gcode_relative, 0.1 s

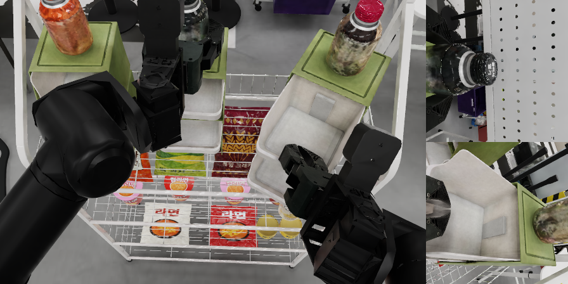R 519 -127 195, 78 5 -62, -17 -94 -29, 5. L 703 67 307, 95 -7 -32, -7 -100 1, 61. Camera 234 7 775, 45 2 -89, 4 -100 0

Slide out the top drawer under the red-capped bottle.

T1 G91 G1 X0.0 Y0.0 Z0.0 A0.0 B0.0 C0.0 S3.9
T2 G91 G1 X-0.3 Y-0.6 Z0.3 A0.0 B0.0 C0.0 S44.7
